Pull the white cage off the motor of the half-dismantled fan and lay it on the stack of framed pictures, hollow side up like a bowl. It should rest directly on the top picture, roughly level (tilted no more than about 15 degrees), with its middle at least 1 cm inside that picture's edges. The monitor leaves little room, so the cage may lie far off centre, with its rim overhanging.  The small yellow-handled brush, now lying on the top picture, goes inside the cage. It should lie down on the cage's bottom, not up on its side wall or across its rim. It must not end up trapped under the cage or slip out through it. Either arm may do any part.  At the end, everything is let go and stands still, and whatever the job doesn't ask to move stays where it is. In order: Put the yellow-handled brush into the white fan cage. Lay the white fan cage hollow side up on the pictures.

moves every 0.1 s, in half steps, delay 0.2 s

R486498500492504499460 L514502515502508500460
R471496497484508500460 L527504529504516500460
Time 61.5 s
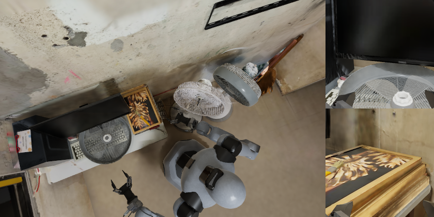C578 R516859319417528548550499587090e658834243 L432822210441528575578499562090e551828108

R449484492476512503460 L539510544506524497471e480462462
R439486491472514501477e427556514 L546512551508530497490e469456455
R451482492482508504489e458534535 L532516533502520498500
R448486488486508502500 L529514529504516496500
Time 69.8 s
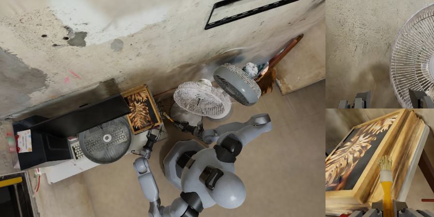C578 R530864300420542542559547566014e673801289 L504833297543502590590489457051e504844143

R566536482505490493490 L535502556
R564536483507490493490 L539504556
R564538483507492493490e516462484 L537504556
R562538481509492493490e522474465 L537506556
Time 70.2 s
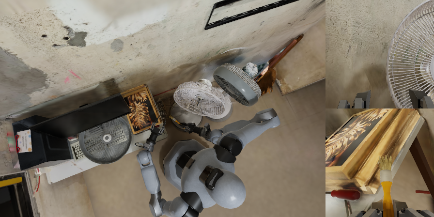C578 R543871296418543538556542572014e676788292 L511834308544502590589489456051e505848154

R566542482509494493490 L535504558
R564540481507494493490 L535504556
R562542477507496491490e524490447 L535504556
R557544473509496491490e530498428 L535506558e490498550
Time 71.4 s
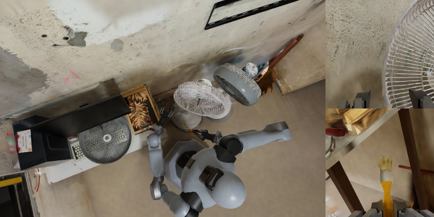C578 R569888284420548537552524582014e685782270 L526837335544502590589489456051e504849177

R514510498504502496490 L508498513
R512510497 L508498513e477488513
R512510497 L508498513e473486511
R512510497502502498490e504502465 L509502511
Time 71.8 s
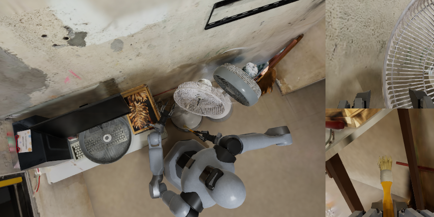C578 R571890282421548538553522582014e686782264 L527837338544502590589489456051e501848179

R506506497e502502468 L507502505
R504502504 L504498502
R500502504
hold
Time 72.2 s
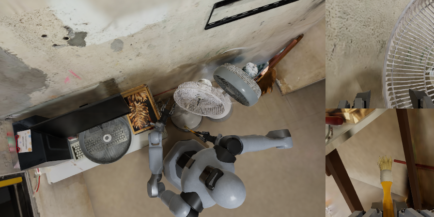C578 R572891281422549539554521582014e687782261 L528838339544502590589489456051e499846181

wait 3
L510498521502502498490
L517498542502504498490
L519500546500504500493
L514502539e480482537
L514504531e475482527
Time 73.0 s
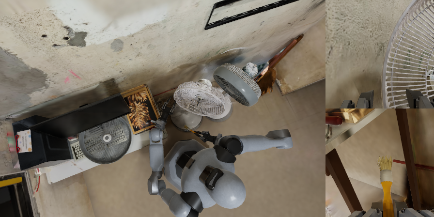C578 R573891282422549539554521582014e687783261 L531837345546501589588489454041e499845186

L508506515
L506504513
L506502515
L508500517e478484517
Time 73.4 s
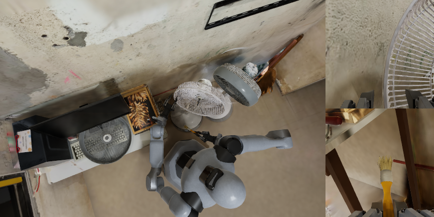C578 R573891282422549539554521582014e687783260 L533838349546502589588489454041e496843191

L508502513e472480515
L505504511
L505504511500502500500
L506502513
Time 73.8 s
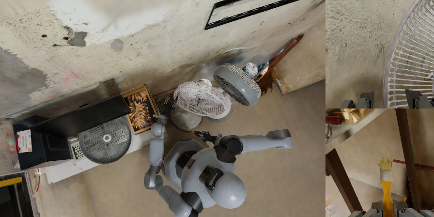C578 R573891282422549539554521582014e687783260 L534837352546501589588489454041e494841194

L503502508500500500460e485488508
L502502502500500500460e484488502
L498502498500500502471
L504502498500502500489
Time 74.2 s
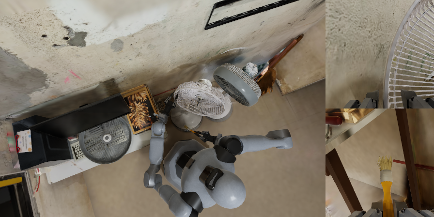C578 R573891282422549539554521582014e687783260 L534837354546501589588489454013e493839195

L504502500500500500489
L504502500500500500489
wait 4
L499500490500504498490
L496496480498508498490
L490494469498512498490
L486492461500514498491
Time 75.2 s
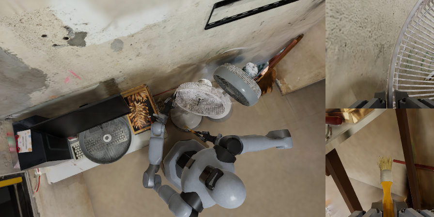C578 R573891282422549539554521582014e687783260 L534837352549501587587488452010e490838194

L479488454500510498491e460480466
L472484449500504498491e459482454
L475478442
L479472440
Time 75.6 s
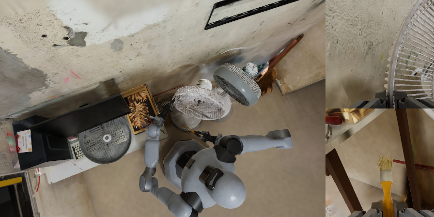C578 R573891282422549539554521582014e687783260 L531837343555502584583486446010e485836188

L465472442496496498492
L454468447490492497492
L468468469496494498492
L470476469494492497492
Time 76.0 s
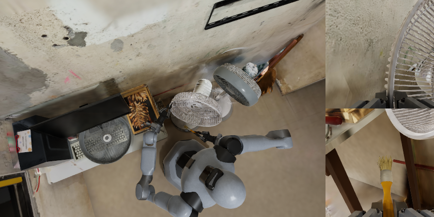C578 R573891282422549539554521582014e687783260 L524835331552506585584482449010e480834176

L459486456483488496492
L452484453486488498492
L458480452485488496492e498496448
L458490448481484494492e500492446
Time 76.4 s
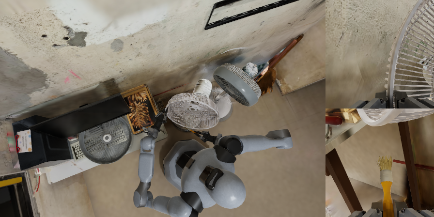C578 R573891282422549539554521582014e687783260 L516834324546514588587477458010e477832166

L461488458485486496492
L465488456483488496492
L460494448479484494492
L465490462486488498492e476464463
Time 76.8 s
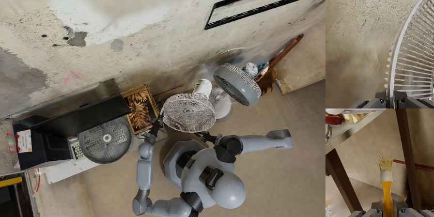C578 R573891282422549539554521582014e687783260 L509836314538526589590467471010e476829157

L471490461486488498492e470456465
L462496450477484497492
L476496463486490498492
L476488465486488498492
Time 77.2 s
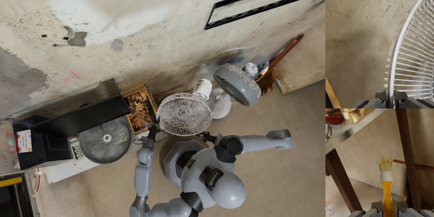C578 R573891282422549539554521582014e687783260 L501838304529540587591461488009e473823150

L466500450477482495492e472450469
L474490467488488497492e467444476
L476492467486490500492
L476504452475484495492
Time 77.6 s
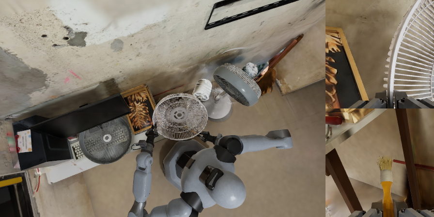C578 R573891282422549539554521582014e687783260 L494839296521550584591458502009e469817144

L464500446473480497492e470438483
L468498447473482497492e469436489
L472502449471482495492
L472500453473480495492
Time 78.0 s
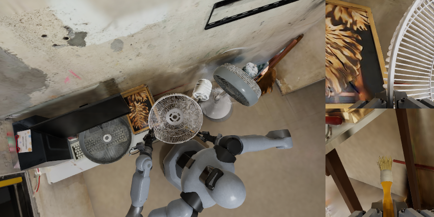C578 R573891282422549539554521582014e687783260 L489842284514566574587457523009e465807142

L473502455473480497492
L473504457473480495492e473442511
L474506463473480495492e470440518
L467512461471480497492
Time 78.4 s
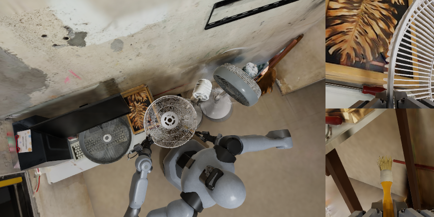C578 R573891282422549539554521582014e687783260 L485845273508580559580460544009e460799143

L470520467471480495492
L475522477475482495492
L481512490486488498492e482462522
L486512500492492499492e485458514
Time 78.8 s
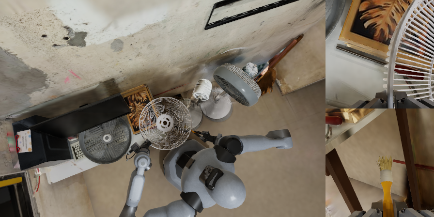C578 R573891282422549539554521582014e687783260 L479850264504591541572469563009e456792148

L484516500494494501493
L486518500494494499494
L490514503496496498495
L493510505498496498495e493476507
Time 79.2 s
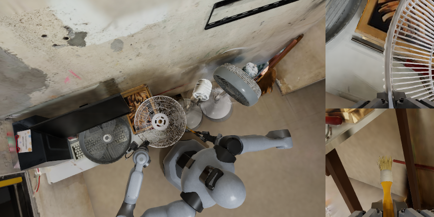C578 R573891282422549539554521582014e687783260 L477854263503594535569473568007e454787151

L490510503498496500495e493470505
L488506501
L490508503498496500495
L493504505
